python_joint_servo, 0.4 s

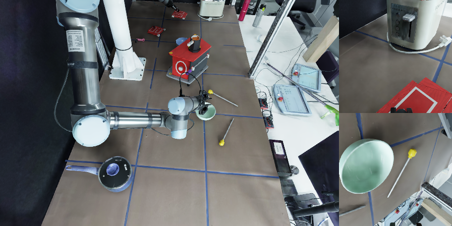R joints 58 -86 82 4 109 266, 593 -459 203, 62 56 -55, -5 72 69, 31. L joints -20 -52 -99 -147 -56 -110, 358 812 95, 65 39 -65, 51 -86 -1, 16. Camera 404 -1125 1024, -3 57 -82, 100 7 1
right.servo_j([1.017, -1.507, 1.432, 0.075, 1.902, 4.641])
right.gripper.move(0.031)
left.servo_j([-0.345, -0.915, -1.725, -2.562, -0.982, -1.928])
left.gripper.move(0.016)

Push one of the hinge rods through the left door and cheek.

right.gripper.move(0.030)
left.servo_j([-0.357, -0.909, -1.780, -2.593, -1.032, -1.740])
left.gripper.move(0.000)
